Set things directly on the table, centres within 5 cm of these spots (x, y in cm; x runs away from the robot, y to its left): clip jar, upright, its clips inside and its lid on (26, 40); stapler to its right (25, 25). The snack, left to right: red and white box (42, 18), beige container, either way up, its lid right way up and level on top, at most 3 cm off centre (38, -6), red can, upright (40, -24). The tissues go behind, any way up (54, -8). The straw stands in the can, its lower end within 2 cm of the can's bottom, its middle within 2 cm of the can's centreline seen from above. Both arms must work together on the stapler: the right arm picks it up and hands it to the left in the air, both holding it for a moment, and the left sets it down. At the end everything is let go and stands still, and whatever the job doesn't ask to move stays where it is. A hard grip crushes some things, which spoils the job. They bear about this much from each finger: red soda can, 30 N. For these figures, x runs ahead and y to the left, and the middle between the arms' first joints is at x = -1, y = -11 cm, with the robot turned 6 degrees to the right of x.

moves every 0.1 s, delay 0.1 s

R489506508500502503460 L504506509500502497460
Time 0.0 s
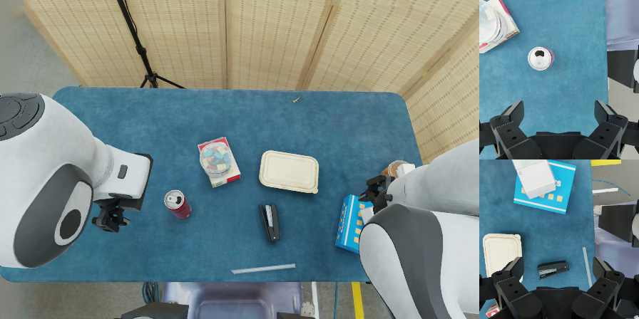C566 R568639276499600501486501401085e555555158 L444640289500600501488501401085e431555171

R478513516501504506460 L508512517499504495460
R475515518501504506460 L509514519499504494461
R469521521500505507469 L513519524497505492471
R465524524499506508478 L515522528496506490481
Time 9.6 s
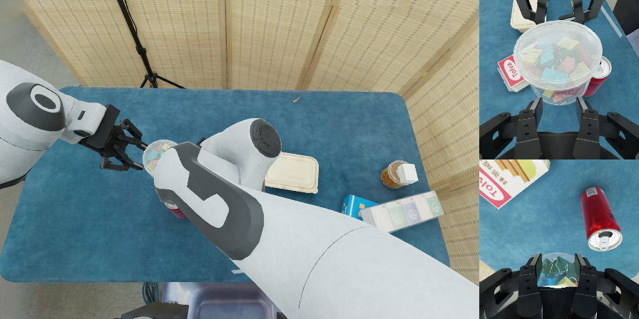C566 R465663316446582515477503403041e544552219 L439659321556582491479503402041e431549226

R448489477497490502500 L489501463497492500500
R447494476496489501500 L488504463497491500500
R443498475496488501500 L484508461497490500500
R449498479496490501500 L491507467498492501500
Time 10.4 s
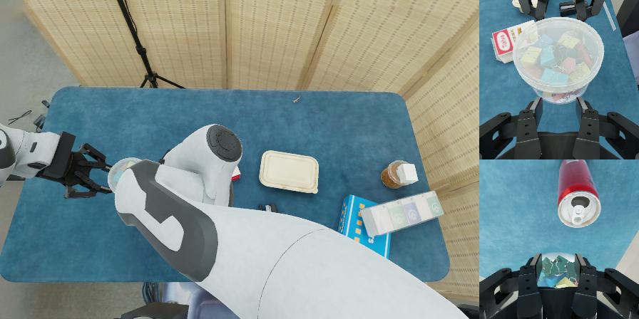C566 R447665306444582506493502400041e539554222 L419662307557582499497501400041e427548216

R449507478497489501500 L492515471500493500500
R447509478498489501500 L491516472500493500500
R444512476498488501500 L488519470500492500500
R450509479498489501500 L494516474500494499500
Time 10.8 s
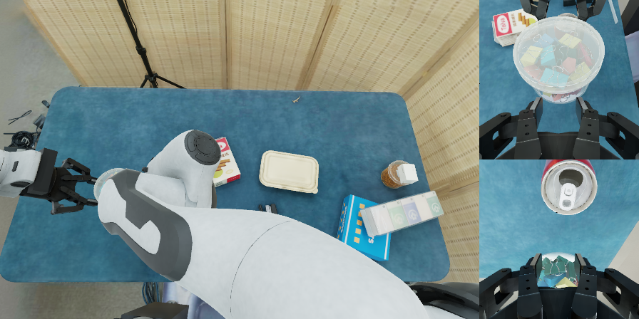C566 R438669301444583500501501400041e535557226 L410666300557582504506500400041e426547213

R449510478499489501500 L493517474500494499500
R447511477499488501500 L492518475500494499500
R444513475499488501500 L488520473500493499500
R450511478499489502500 L494518478499495499500
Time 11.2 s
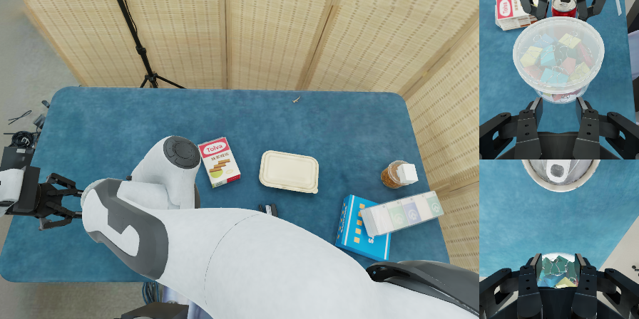C566 R428673297444583495510501400041e531561230 L401671293556582509515501401041e424548212

R449513477499489502500 L493520477499495499500
R448514476499489501500 L492521477499494499500
R444515474499488501500 L488524476499493499500
R450511477499490501500 L494520480499494499500
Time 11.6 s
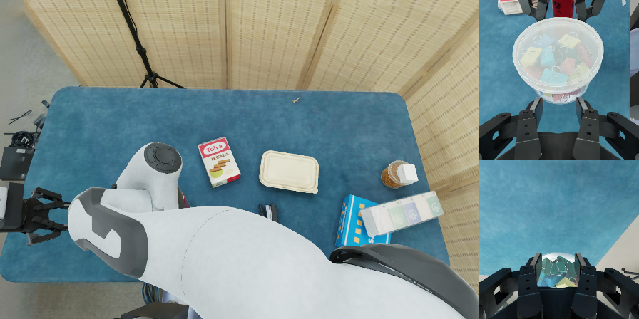C566 R419679292445583490518501402041e526565233 L393676287555582514522502403041e423548212

R449512476498490501500 L492521480499494498500
R448513476498489501500 L491522481499493498500
R445514474498488501500 L488524480500492498500
R451510477498490501500 L494520484500494497500
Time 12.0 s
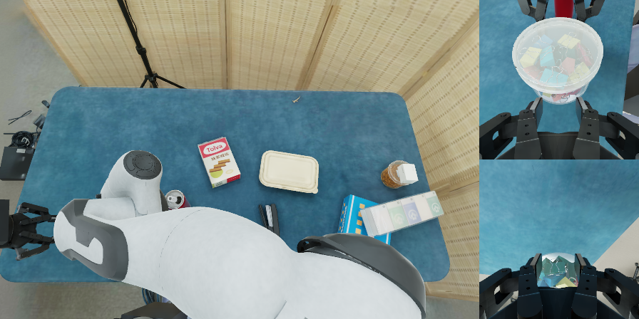C566 R410684288446583486527501404041e520571236 L384681280553583518530501405041e421548215

R450511475497490501500 L492521484500494497500
R448512475497490501500 L491522484500493497500
R445513473497489501500 L487525483500492497500
R451510476497490501500 L493521487500494497500
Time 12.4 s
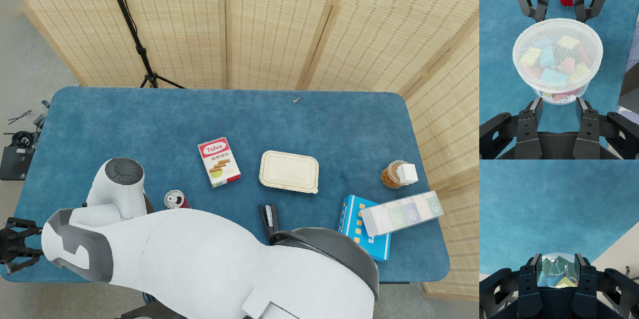C566 R400689283447583482535502406041e514577239 L375686273551583523538502408041e418550219

R451513474497491501500 L492524487499494497500
R450515474497490500500 L491527488499494497500
R450517474497490500500 L490530488499494497500
R454515475497491500500 L495527490499495497500
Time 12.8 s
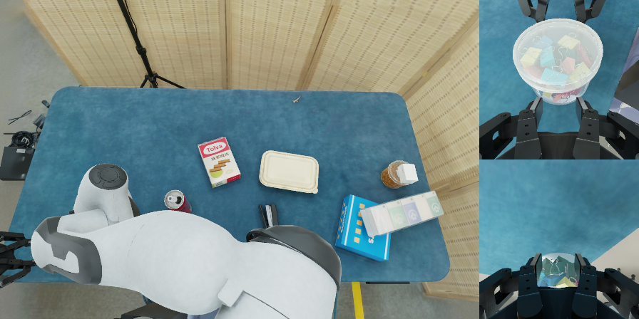C566 R391695279448583478542502409041e509585240 L367692267549583527546502411041e413552225

R462517478497493500500 L501529495499497497500
R469516481497495500500 L508528500500499496500
R474515484497496499500 L512527504500500496500
R478512485497496499500 L515525506500501496500
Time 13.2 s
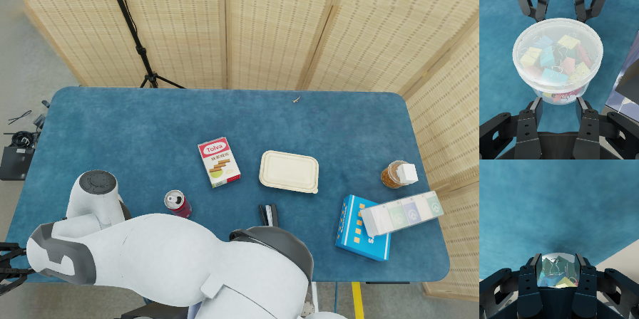C566 R385702276449582475547502412041e504593241 L361699263547584529550502414041e409556233

R479509486497497500500 L516521507500501496500
R480505486498497500500 L517518507500501496500
R480503486498497500500 L517515506501501496500
R480502485498497500500 L518514506501501496500
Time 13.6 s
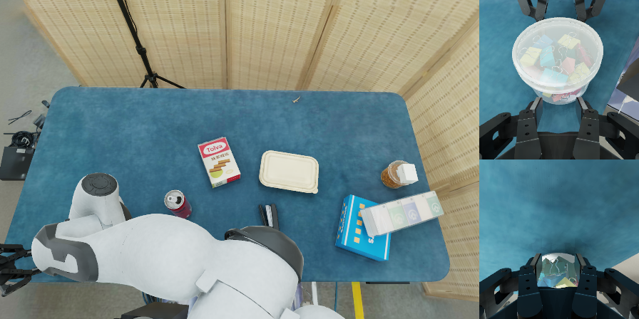C566 R383707276450583474547501412041e502597242 L360704263547584529551501414041e406559238

R481505485498496500500 L519513506501501496500
R482507485498496500500 L520513506501501496500
R483507485498497500500 L521510507501502496500
R484506485499497500500 L522509507500502496500
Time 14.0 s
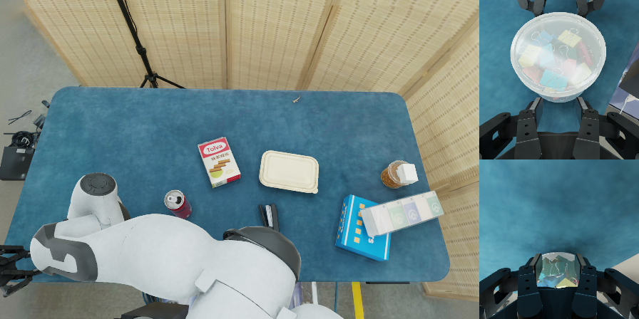C566 R382707276450582473548501412042e501598242 L359706262546584530552502414041e404561240

R485506485499497500500 L523507507500502496500
R485506485499497500500 L523507507500502496500
R485506485499497500500 L523507507500502496500
R485506485499497500500 L523507507500502496500
R485506485499497500500 L523507507500502496500
R485506485499497500500 L523507507500502496500
R494506491499497499500 L513507501500502496500
R504506496499497499500 L504507495500502496500
R511506500499497500500 L497507491500502496500
R517506504499497499500 L490507487500501496500
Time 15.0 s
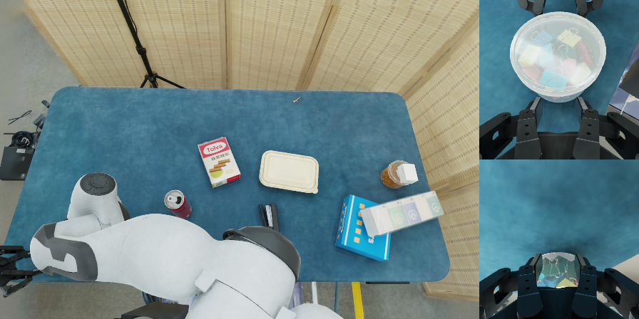C566 R382708276450582473548501412041e501598243 L358707262547583530551502414041e403561241

R517502504 L491504488
R514496503 L493499491
R510479500 L498493494
R508464496 L501487495498502500500
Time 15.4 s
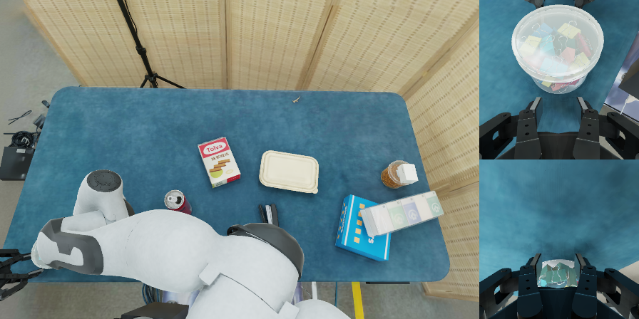C566 R384708278449582473549501413041e503598244 L356707260549581532552502415041e400563241

R508464494 L503487494498502500500
R516458494498497498500 L504483494
R523456494498497497500 L505479494
R529455495497496496500 L506478495497501499500
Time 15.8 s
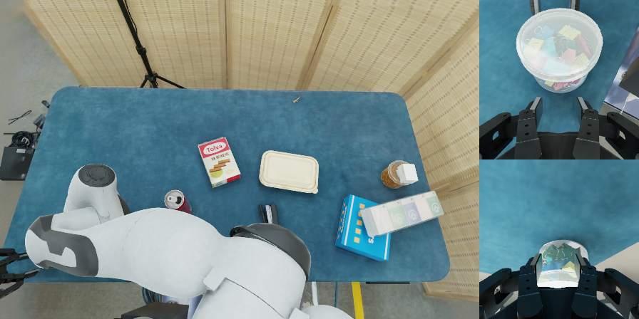C566 R383699278448581473550504414041e504593243 L354704260549581531551503414041e401562240

R537456497497495495500 L507475495497500499500
R544458497498493495500 L508474495497500499500
R550460497499492494500 L509473495497500499500
R556467497500489494500 L510473494497499499500
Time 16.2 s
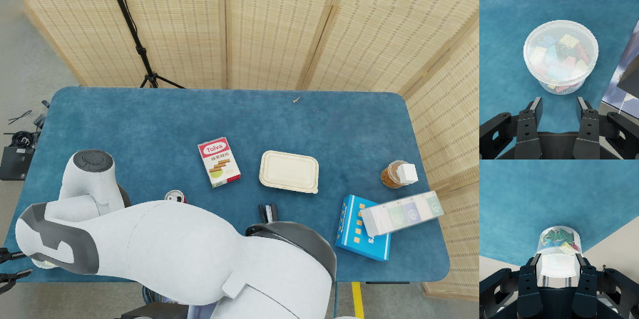C566 R388686280449581470553502415041e510585242 L353699260549582531550503413041e403559237

R561473497500488494500 L510473494497499499500
R564477498501487494500 L511473494
R552486497501490495500 L512479495
R552488497501490495500 L512486495
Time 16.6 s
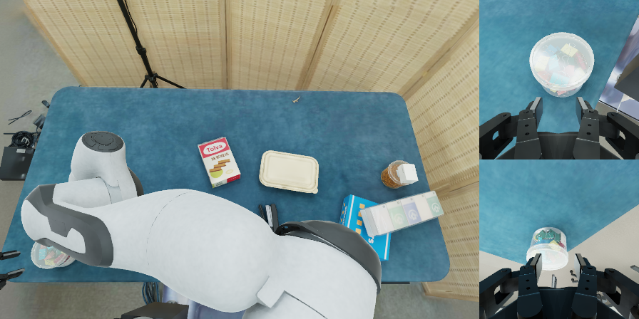C566 R400677281453581466560502420041e517576241 L353692260549582531550503413041e406556232

R554489496501488494500 L512493495
R559487496501487494500 L512498494497500498500
R550489496501490494500 L512499493497500498500
R552488497501490495500 L509499495
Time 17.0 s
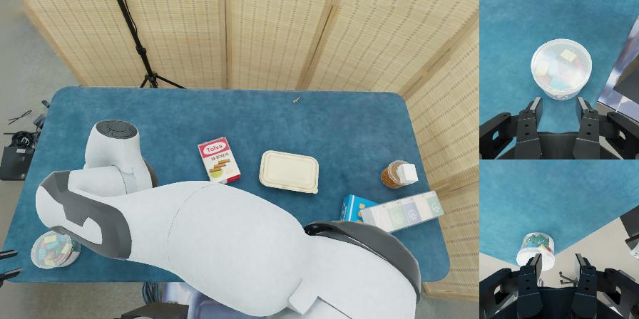C566 R410674283457582463567502426041e523571240 L354690260549582530550502414041e408555229

R555487497502489494500 L506498497
R560486497502487494500 L502498499
R551489497502490494500
R553488498501490494500
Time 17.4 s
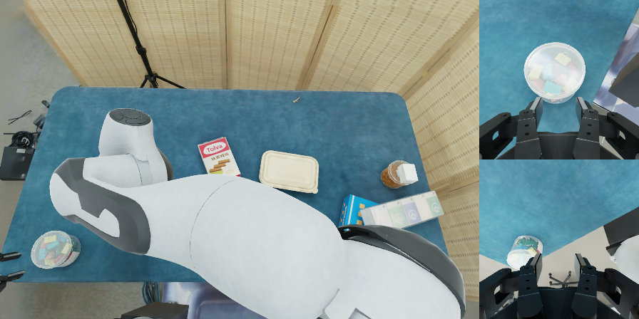C566 R421670284461583460574502432041e528567238 L356689259550581529550500414041e409554228

R556488498502489494500
R561487498502487494500 L499502500
R551490498501490495500 L499502500
R553489498501490494500 L499502500
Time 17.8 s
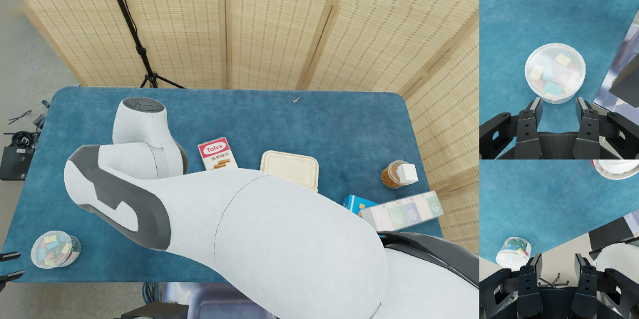C566 R431666285465584458580503439041e532564236 L356689259550581530551500414041e409554228

R556489499502489494500 L499502500
R562489499502488494500 L499502500
R553491498502491494500 L499502500
R556492499502490494500 L499502500
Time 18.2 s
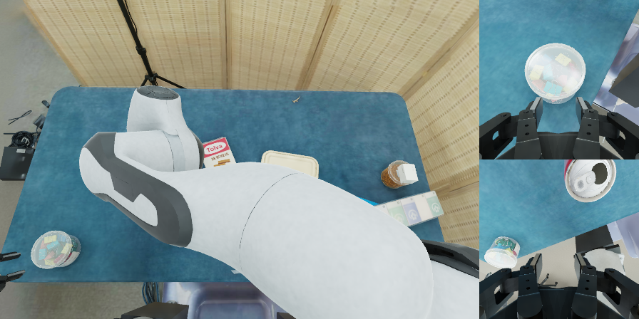C566 R442662287469585456585504447041e537561233 L356689259550581530551500414041e409554228

R559493499502489494500 L499502500
R564494499502488494500 L499502500
R554496498501491494500 L499502500
R556499499501491494500
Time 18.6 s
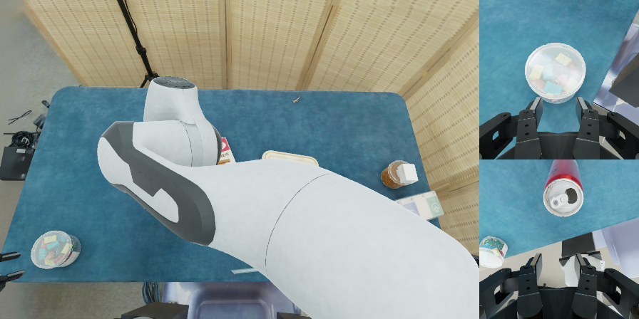C566 R453660288474586455589504455041e540558231 L356689259550581530551500414041e409554228

R559503499501489494500
R564505499502487493500
R554504498501491494500
R554508498501491494500
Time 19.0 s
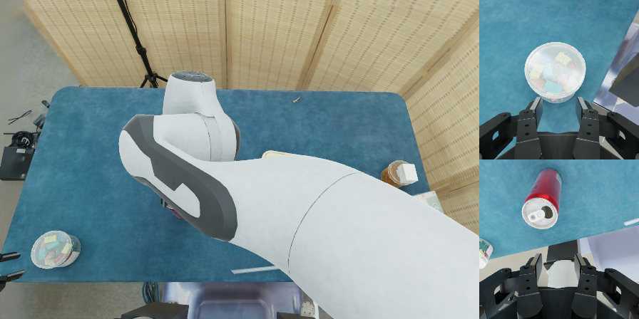C566 R464660290479587455593504464041e543557229 L356689259550582529551500414041e409554228

R556512497501490494500
R561516498501488494500
R551512496501491494500
R552514496501491494500
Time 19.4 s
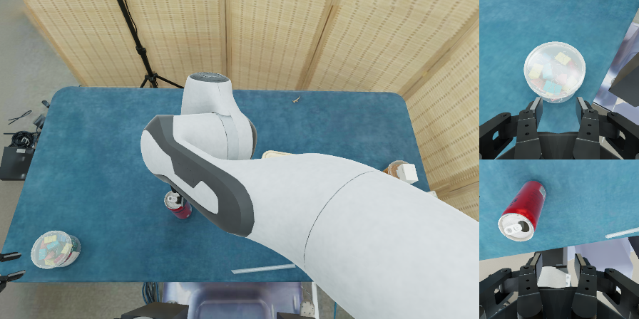C566 R475664292483588455596504472041e545556229 L356690259550582529550500414041e409554228

R553517497501491494500
R557520498501490494500
R548516498501492495500
R548518499502492495500
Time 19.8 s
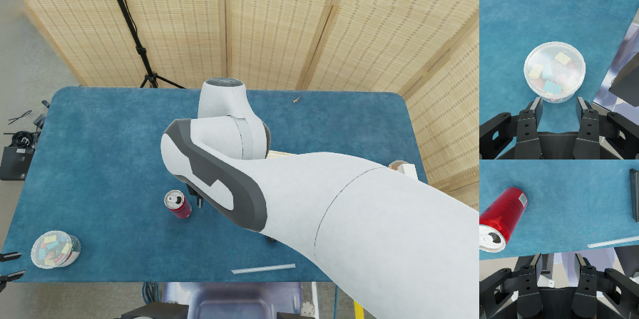C566 R486669292488588454598503480041e546556230 L356690259550582529550500414041e409554228

R549521501502491496500
R554525501503490496500
R545520500502493496500
R546521500502493496500
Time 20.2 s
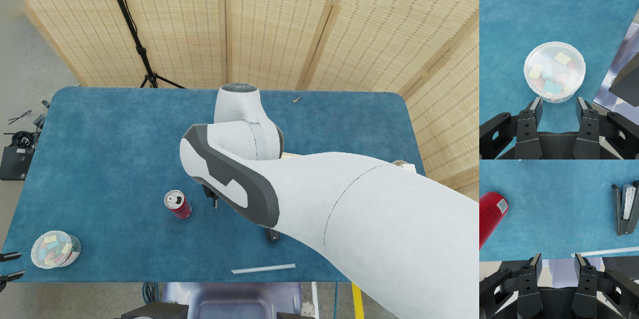C566 R496675293492589455599503488041e548556230 L356690259550582529550500414041e409554228

R547523501502491495500
R552526502502490495500
R543521501501492496500
R544524501501492496500
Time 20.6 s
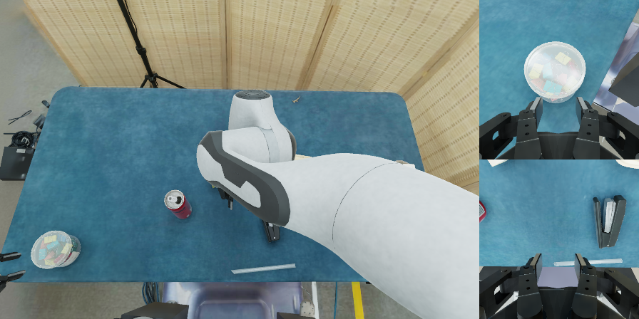C566 R506680294496590456600503496041e549556231 L356689259550582529550500414041e409554228

R545526502501492496500
R547528502501491496500
R541524500501493496500
R537523500500494496500
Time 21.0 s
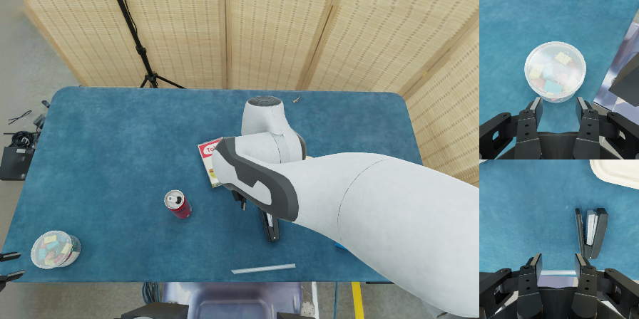C566 R515687296499590457600503503041e550557233 L356689259550582529550500414041e409554228

R531522499500494496500
R528520499501495496500
R526519499501495496500
R524516498500496496500
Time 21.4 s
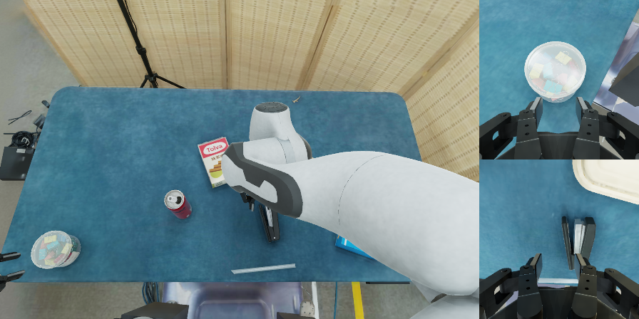C566 R520693297501591458600503508041e551559236 L356689259550582529550500414041e409554228

R523514498500497496500
R522512498500497497500
R522511498500497497500
R522511497500497496500
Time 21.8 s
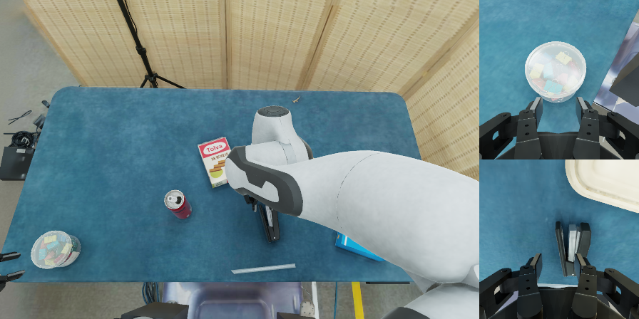C566 R522696297502591458599503510041e551560238 L356689259550582529551500414041e409554228

R522510497500497496500
R519508497500498496500
R517506497500498496500
R516504497500499496500
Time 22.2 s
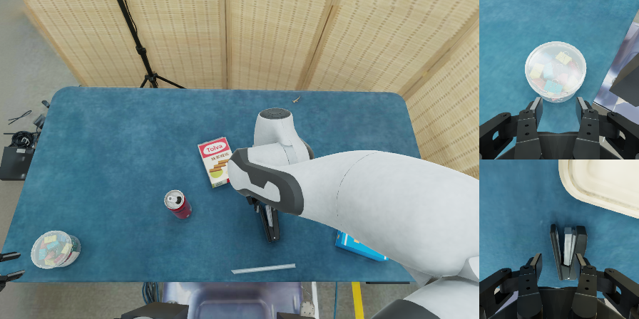C566 R524698297502591458599503511041e552560239 L356689259550582529551500414041e409554228

R516503497500499496500
R516503497500499497500
R516503497500499497500
R514502497500499497500
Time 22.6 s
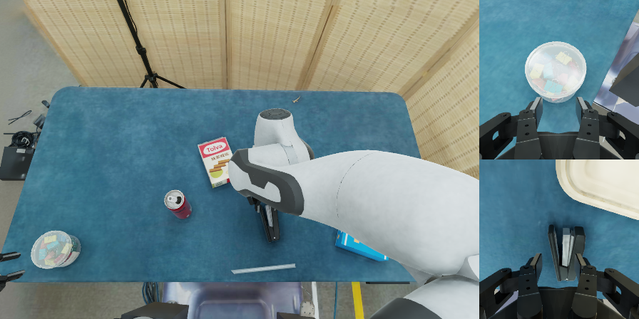C566 R525698297503591458599502512041e552561239 L356689259550582529550500414041e409554228

R509501497
R504500498
hold
R499498499
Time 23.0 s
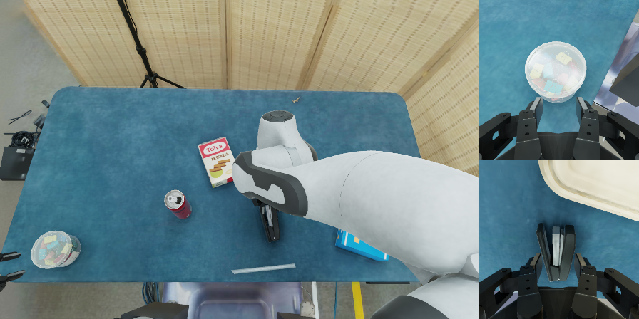C566 R528699297505591458599500513041e552561239 L356689259550582529550500414041e409554228

R498498500
R498498500
R498498500
R498498499
R498498499
R499499499
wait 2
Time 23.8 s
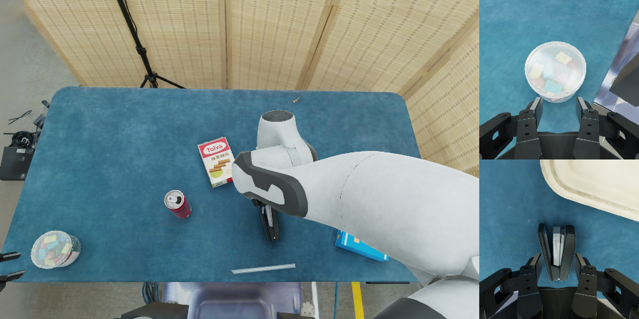C566 R528699297506591459599500513041e552560239 L356689259550582529550500414041e409554228

hold
hold
hold
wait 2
R500499500499500500540
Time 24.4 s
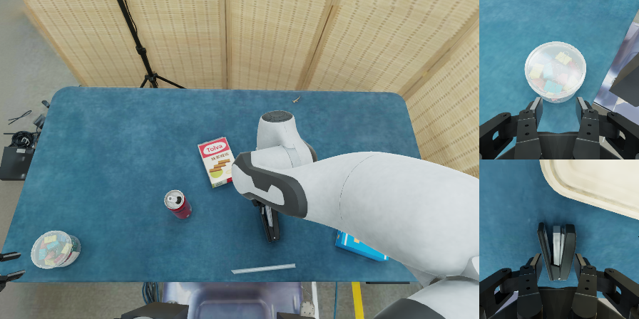C566 R528699296506591459599499512041e552560239 L356689259550582529550500414041e409554228

R500499500499500500540
R500508500499500500538
R500515501499500500530
R500518501499499500522
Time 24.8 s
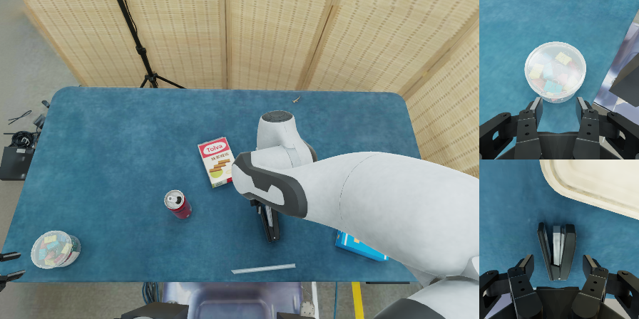C566 R528699296506591458599499512065e552560239 L356689259550582529550500414041e409554228

R500522502500499500513
R500523502500499500505
R499521502
R499519503
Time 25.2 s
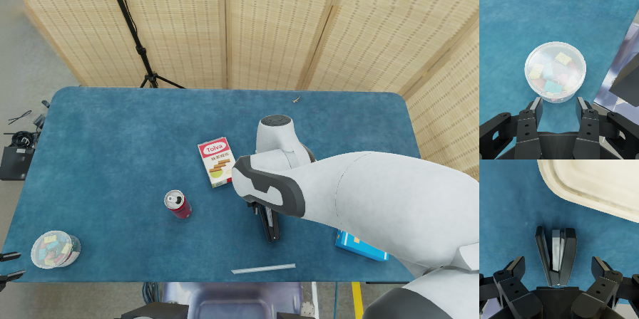C566 R528703296506591458599499513082e552562241 L356689259550582529550500414041e409554228

R499518503
R499515504
R499515504
R499514504
